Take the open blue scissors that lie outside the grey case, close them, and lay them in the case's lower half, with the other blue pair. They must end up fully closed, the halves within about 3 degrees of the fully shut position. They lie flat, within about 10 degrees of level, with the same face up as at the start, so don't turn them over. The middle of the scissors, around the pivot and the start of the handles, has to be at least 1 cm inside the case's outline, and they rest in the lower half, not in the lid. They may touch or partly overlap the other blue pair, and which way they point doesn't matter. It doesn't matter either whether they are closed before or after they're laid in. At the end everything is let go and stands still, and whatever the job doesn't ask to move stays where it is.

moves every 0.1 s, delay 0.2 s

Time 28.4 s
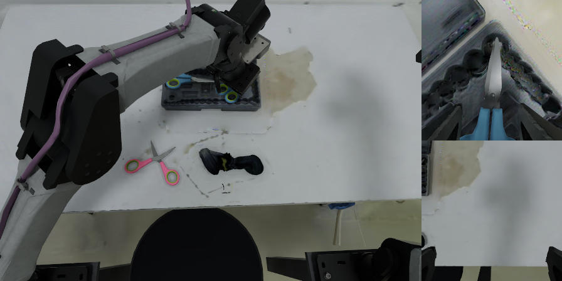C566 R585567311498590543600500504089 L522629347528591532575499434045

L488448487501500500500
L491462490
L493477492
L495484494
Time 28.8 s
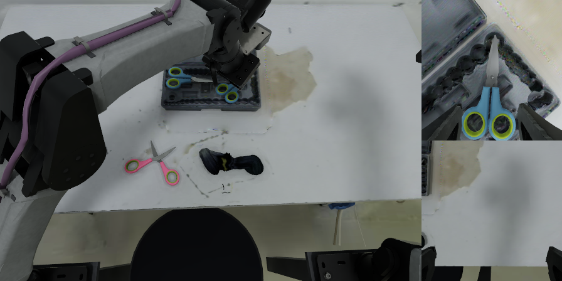C566 R585567311498590543600500504089 L520619344529590532575499434045

L496483496
L497483497
L498483497
L499484499
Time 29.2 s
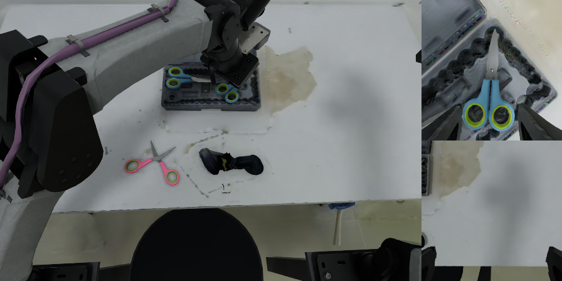C566 R585567311498590543600500504089 L518619343527591530575499434045

L500489500
L500498500
L500504500
L500505500
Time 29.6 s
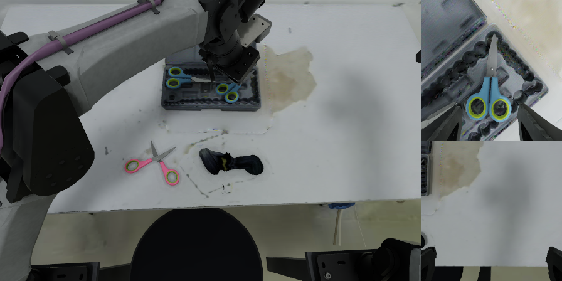C566 R585567311498590543600500504089 L518613343529590532575499434045

L500505500
L500505500
L500505500
L500505500
L500505500
L500504500
L500504500
L500504500
L500504500
L500504500
L500503500
L501503501
L501502501
L501502501
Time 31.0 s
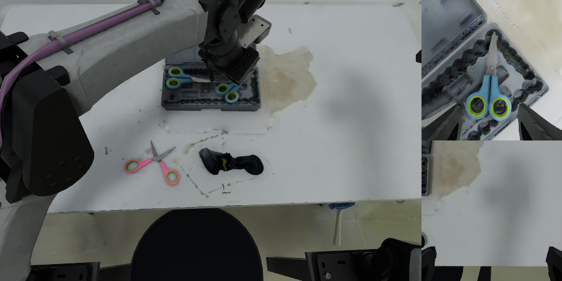C566 R585567311498590543600500504089 L518614342529590532575499434045

L501502501
L501502501
L501501501
